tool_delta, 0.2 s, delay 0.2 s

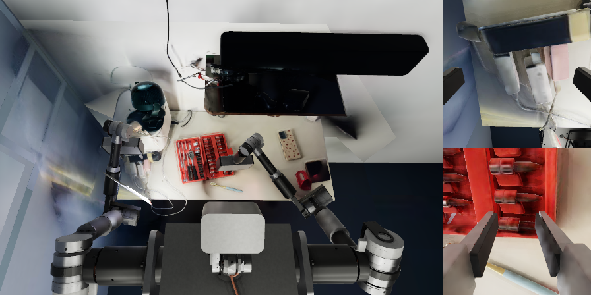R 52 1194 455, -19 98 8, 97 18 14, 28. L -403 1117 490, -1 100 2, 100 1 0, 82. Camera 1234, 1 90 44, 100 -2 0

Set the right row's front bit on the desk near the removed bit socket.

R495494505500500500499 L498499502500500500500
